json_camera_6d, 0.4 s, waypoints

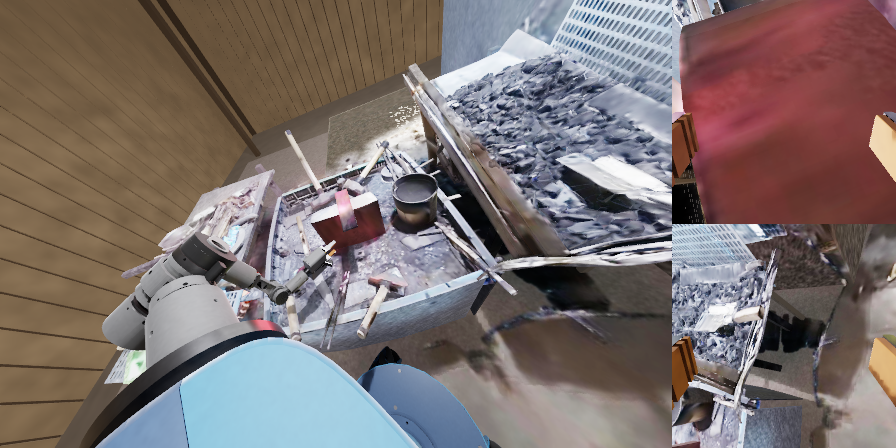R 529 152 -188, 71 -18 68, 44 87 -22, 68. L -13 108 845, 67 -58 47, 0 63 78, 68. Base. Head 47 58. Camera 833, -35 -61 -71
{"right": {"position": [0.529, 0.152, -0.188], "rotation": [0.555, -0.451, -0.699, 0.435, 0.874, -0.218], "gripper": 0.068}, "left": {"position": [-0.013, 0.108, 0.845], "rotation": [0.744, 0.521, -0.418, -0.003, 0.629, 0.777], "gripper": 0.068}, "base": [0.000, 0.000, 0.000], "head": [0.820, 1.011]}

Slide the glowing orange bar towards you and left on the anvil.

{"right": {"position": [0.529, 0.152, -0.188], "rotation": [0.556, -0.451, -0.698, 0.436, 0.873, -0.217], "gripper": 0.068}, "left": {"position": [0.008, 0.065, 0.750], "rotation": [0.827, 0.164, -0.538, 0.344, 0.609, 0.715], "gripper": 0.068}, "base": [0.000, 0.000, 0.000], "head": [0.820, 1.009]}
